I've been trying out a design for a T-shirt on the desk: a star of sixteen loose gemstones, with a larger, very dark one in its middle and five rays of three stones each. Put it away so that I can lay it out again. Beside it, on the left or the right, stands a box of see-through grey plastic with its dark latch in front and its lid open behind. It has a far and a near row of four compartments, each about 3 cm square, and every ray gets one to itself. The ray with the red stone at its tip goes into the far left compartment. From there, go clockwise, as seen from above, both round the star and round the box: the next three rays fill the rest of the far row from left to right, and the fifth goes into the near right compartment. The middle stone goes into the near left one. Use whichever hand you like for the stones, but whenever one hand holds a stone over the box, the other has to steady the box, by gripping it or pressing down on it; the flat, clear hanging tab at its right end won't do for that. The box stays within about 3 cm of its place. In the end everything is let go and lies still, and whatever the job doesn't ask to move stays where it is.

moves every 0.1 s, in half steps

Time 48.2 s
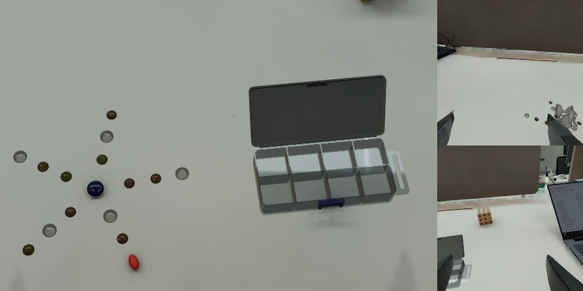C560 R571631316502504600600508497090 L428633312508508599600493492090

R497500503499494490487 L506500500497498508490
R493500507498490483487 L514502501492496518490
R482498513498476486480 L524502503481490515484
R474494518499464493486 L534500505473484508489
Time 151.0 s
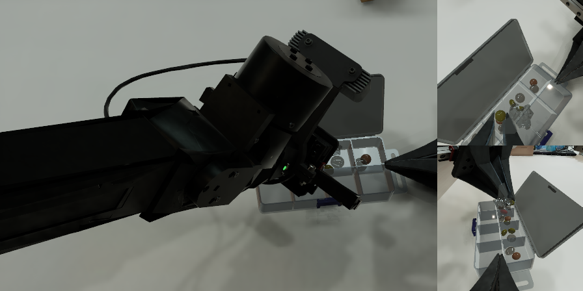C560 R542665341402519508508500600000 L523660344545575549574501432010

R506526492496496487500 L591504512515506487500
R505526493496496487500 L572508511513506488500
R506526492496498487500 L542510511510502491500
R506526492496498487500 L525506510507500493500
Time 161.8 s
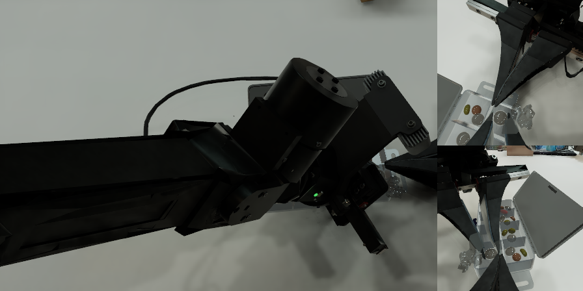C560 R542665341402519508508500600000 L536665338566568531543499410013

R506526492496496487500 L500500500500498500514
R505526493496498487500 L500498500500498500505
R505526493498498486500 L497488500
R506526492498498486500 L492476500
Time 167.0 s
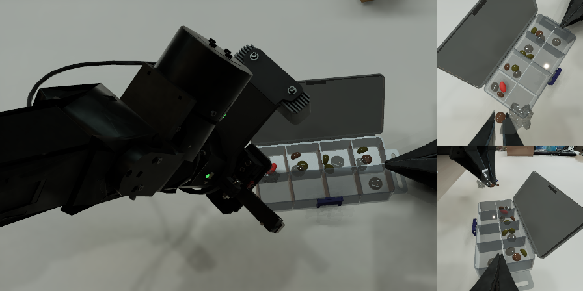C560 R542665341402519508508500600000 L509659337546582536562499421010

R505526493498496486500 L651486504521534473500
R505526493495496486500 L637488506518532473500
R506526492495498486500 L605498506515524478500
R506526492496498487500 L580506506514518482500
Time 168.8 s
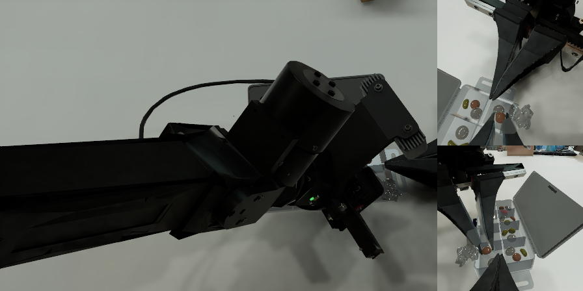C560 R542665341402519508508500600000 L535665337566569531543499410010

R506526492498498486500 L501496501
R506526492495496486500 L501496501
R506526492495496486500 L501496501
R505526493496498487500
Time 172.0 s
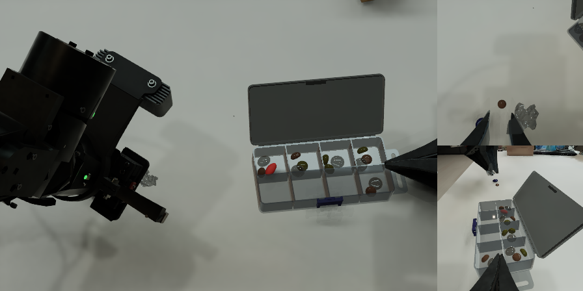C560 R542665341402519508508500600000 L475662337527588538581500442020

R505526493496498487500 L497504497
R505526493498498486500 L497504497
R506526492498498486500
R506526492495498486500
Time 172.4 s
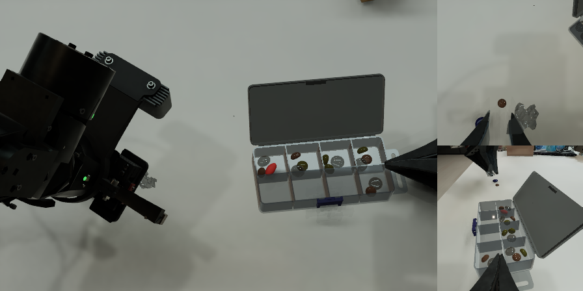C560 R542665341402519508508500600000 L475663337527589538581500442020

R506526492495498486500
R505526493495498486500
R505526493495496486500 L503514503
R506526492496496487500 L504526507
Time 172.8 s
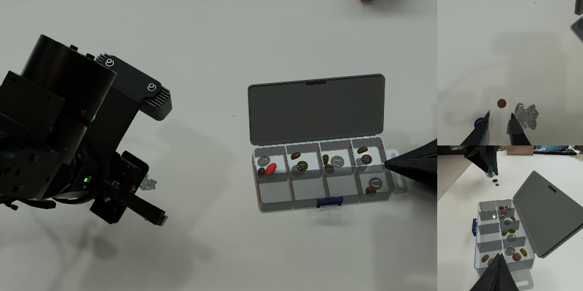C560 R542665341402520508508501600000 L475664337527589537581500442020

R506526492498498486500 L505530509
R505526493498498486500 L507526510
R505526493496498487500 L505520509
R506526492496498487500 L504516507
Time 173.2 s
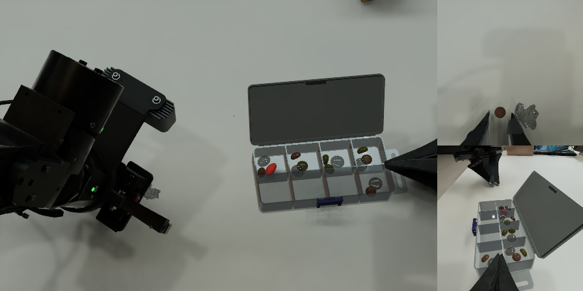C560 R542665341402519508508500600000 L475670338526589537581500442020

R506526492496498487500 L503506506
R505526493496498487500 L501504501
R505526493496498487500 L499506499500500500487
R506526492495498486500 L499506499499500501487
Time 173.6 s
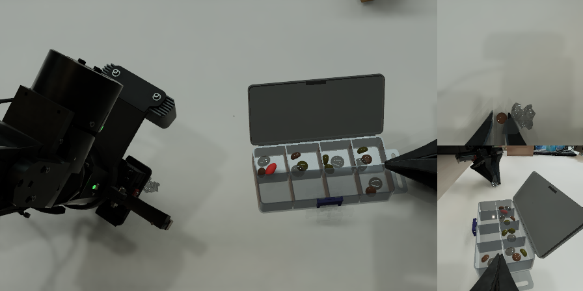C560 R542665341402519508508500600000 L475670339527588538582500442014

R506526492495496486500 L499506496499500501494
R506526492495496486500 L500506494
R506526492496498487500 L499506496
R505526493496498487500 L499504496
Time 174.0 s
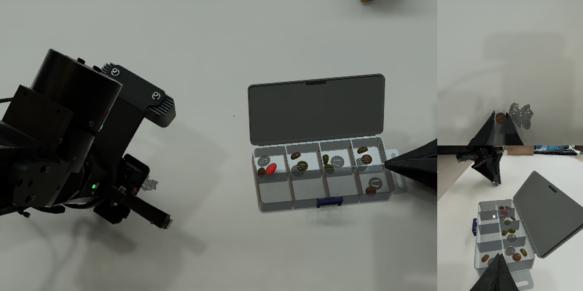C560 R542665341402520508508500600000 L475670339527588539582500442010

R505526493496498487500 L500492494
R506526492496498487500 L502480496
R506526492496498487500 L520452495501504499500
R506526492496498487500 L537422502506508495500
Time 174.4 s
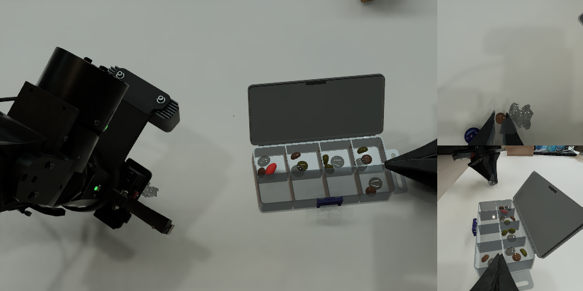C560 R542665341402519508508500600000 L476669337526590535581500441010

R505526493495498486500 L587416510516518488500
R505526493495498486500 L620430511521528484500
R506526492495498486500 L643458506521534481500
R506526492498496486500 L647472511521534478500
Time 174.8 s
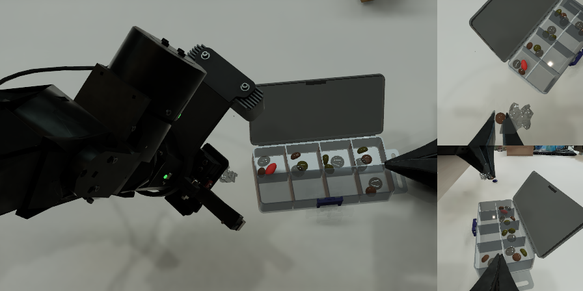C560 R542665341402519508508501600000 L498659337540584537568500427010

R506526492498496486500 L651478512521534476500
R505526493496498487500 L654478512523534474500
R505526493496498487500 L638484513520532474500
R506526492496498487500 L621490512517528477500
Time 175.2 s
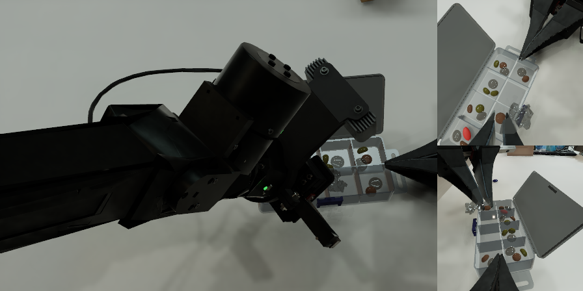C560 R542665341402519508508500600000 L524661336557575533551499414010

R506526492496498487500 L590498513512520481500
R505526493496498487500 L570504512512514484500
R506526492496498487500 L545502511511508488500
R506526492495496486500 L528496513509504489500
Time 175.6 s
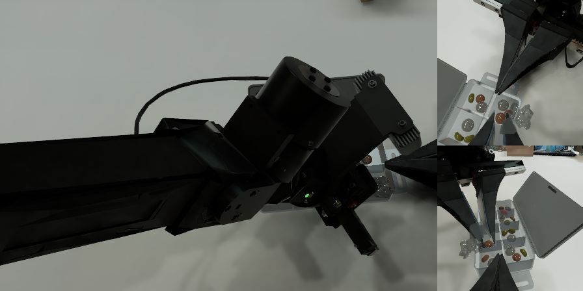C560 R542665341402519508508500600000 L534665337564570531544500410010

R503526492497496484500 L514498506505502493500
R506526492498498486500 L507492507
R506526492498498486500 L503492506
R505526493496498487500 L501492507
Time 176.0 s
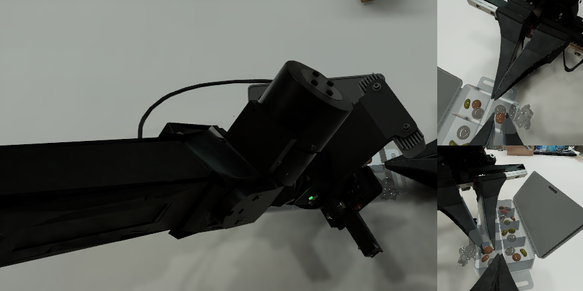C560 R542665341402520508508499600000 L535666337566569531543499410010

R505526493495498486500 L501492507
R505526490495498486500 L501492507
R506526492496498487500 L501492507
R505526493496496487500 L501492504
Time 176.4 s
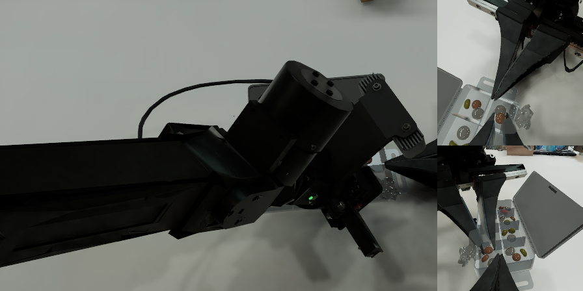C560 R542665341402520508508500600000 L535666337566569531543500410010

R505526493495496486500 L501492504
R506526492496498487500 L501494504
R506526492496498487500 L503494503
R505526493496498487500 L501494501
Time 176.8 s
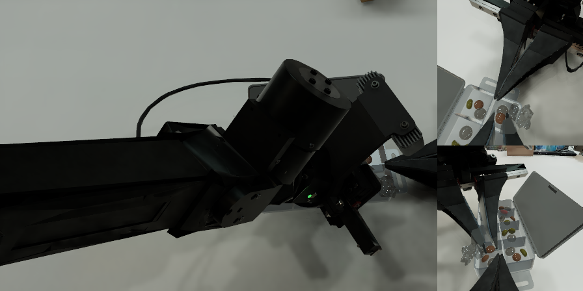C560 R542665341402519508508500600000 L535665338566568531543500410010

R505526493496498487500 L503494500
R506526492496498487500 L503496500
R506526492498496486500 L503496500
R505526493497496484500 L503496500
R505526493495498486500
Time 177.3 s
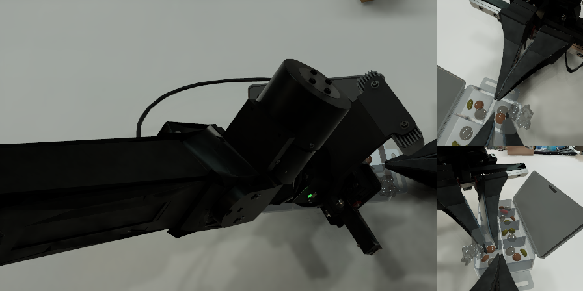C560 R542665341402520508508500600000 L535665338566568531543500410010

R506526492496498487500
R506526492496498487500
R505526490496498487500 L500496500500500500505
R505526493496498487500 L500496500500500500505
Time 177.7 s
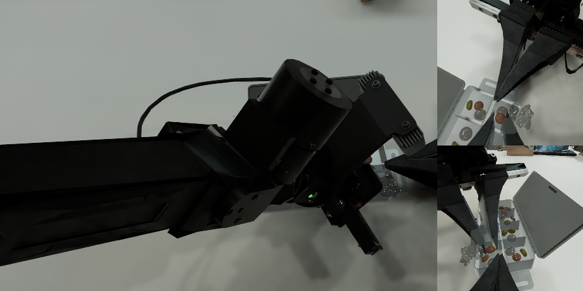C560 R542665341402519508508500600000 L535665338566568532543500410012

R505526493496498487500 L496488501
R506526492495498486500 L492476500
R506526492495496486500 L462464499497492505500
R505526493495496486500 L432458499495484510500
